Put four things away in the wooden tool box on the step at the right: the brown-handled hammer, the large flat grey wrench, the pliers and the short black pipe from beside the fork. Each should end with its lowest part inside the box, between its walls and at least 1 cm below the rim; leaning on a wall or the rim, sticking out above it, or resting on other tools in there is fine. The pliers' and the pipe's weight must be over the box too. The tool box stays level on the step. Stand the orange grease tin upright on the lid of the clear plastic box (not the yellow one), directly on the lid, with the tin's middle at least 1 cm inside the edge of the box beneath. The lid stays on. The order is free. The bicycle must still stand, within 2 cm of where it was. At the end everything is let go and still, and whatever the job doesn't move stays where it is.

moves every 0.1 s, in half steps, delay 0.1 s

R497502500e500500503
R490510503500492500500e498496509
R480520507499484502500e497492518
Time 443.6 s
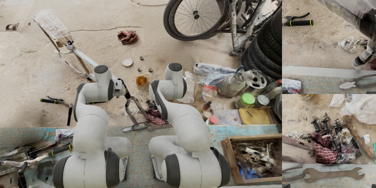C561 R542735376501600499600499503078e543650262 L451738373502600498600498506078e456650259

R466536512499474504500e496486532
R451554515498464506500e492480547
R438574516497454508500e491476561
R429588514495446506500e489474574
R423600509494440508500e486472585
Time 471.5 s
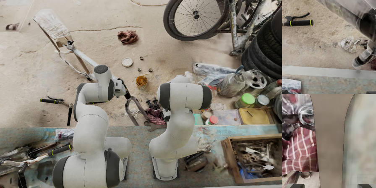C561 R548808350462593497507500400051e543652332 L451738373502600498600498506078e456650259

R497518500
R497516500
R497514500
R500512500
R502510501
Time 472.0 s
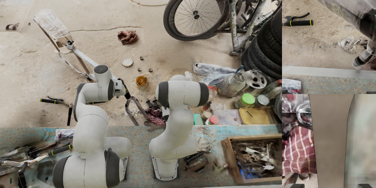C561 R547810350463593497507500400051e542654335 L451738373502600498600498506078e456650259

R502508501
R502508501
R502508501
R502508501
R502508501
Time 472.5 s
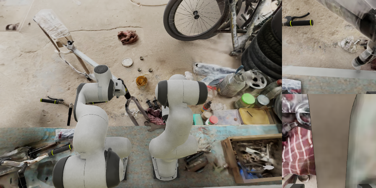C561 R547811350463593497507500400051e542655337 L451738373502600498600498506078e456650259

R500500500500500500500
hold
R500498500
R500496500
R500494500
R501492498
R501490498
R501488498
R501488498
R501488498500500500460
R501488498500500500460
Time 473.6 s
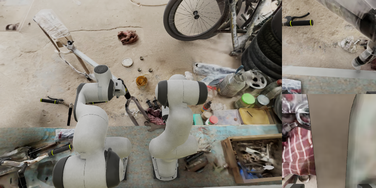C561 R547811348463593497507499400038e542655337 L451738373502600498600498506078e456650259

R501484506502500501462
R500500500
R500500500
hold
R499500502500500500514
R499500502
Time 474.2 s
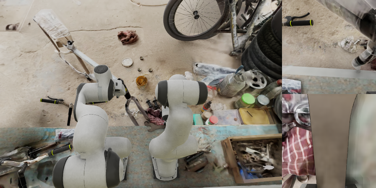C561 R547811349463593497507500400025e542655337 L451738373502600498600498506078e456650259

R520468530497506500475
R540438560496512502465
R500500500500500500500
R500500500
R500498500
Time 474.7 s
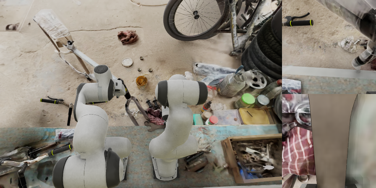C561 R547811349463593497507500400025e541655337 L451738373502600498600498506078e456650259

R500496500500500500514
R500494500
R501492498
R501492498500500500491
R501492498500500500486
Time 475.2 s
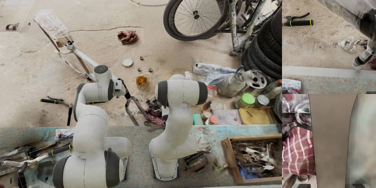C561 R547811349463593497507500400030e541655337 L451738373502600498600498506078e456650259

R501492498500500500495
R501492498
R501492498
R501492498
R501492498
R501492498
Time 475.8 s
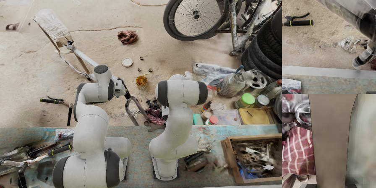C561 R547811349463593497508500400025e542655337 L451738373502600498600498506078e456650259

R501492498
R501494498
R501496498
R501498498500500500474
R503498500500500500474
